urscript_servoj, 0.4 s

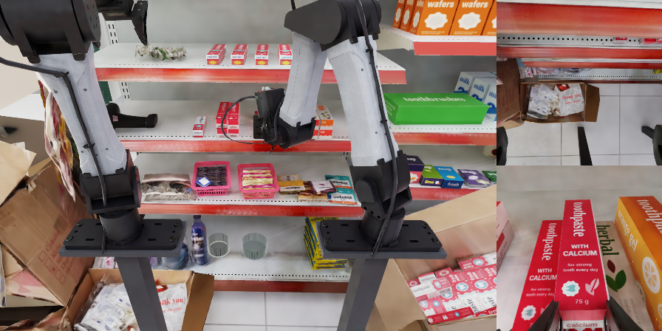R joints 35 118 37 61 34 11, 418 -57 51, 96 -3 -28, -2 -100 1, 31. L joints 14 78 99 -85 7 11, 275 277 305, 44 -2 -90, 2 -100 3, 98. Camera -411 -5 414, 85 2 -52, 2 -100 -1
servoj([0.6069, 2.0590, 0.6481, 1.0595, 0.6002, 0.1916]) # right
rq_move(175) # right
servoj([0.2368, 1.3652, 1.7203, -1.4822, 0.1209, 0.1834]) # left
rq_move(0) # left

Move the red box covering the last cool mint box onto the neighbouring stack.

servoj([0.6987, 1.9777, 0.6450, 0.9537, 0.6990, 0.2389]) # right
rq_move(192) # right
